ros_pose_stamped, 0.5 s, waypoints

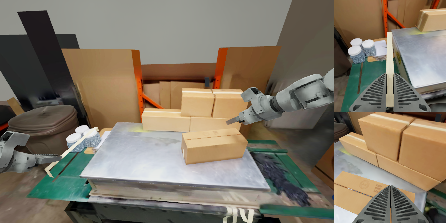R 619 -282 186, 62 27 -74, 41 -91 0, 0. L 492 533 97, 69 -19 -70, -27 -96 -1, 16. Base. Camera 59 28 577, 87 0 -50, -1 -100 -1
right_pose: {position: {x: 0.6186, y: -0.2822, z: 0.1858}, orientation: {x: -0.911, y: -0.197, z: -0.354, w: 0.074}}
right_gripper: {position: 0.0000}
left_pose: {position: {x: 0.4917, y: 0.5333, z: 0.0972}, orientation: {x: 0.914, y: -0.125, z: 0.383, w: 0.049}}
left_gripper: {position: 0.0162}
base: {forward: 0.0000, left: 0.0000, turn_left: 0.000}

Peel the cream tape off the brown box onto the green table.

right_pose: {position: {x: 0.6186, y: -0.2822, z: 0.1853}, orientation: {x: -0.911, y: -0.197, z: -0.354, w: 0.074}}
left_pose: {position: {x: 0.4767, y: 0.5885, z: -0.0212}, orientation: {x: 0.922, y: -0.087, z: 0.376, w: 0.039}}
left_gripper: {position: 0.0018}
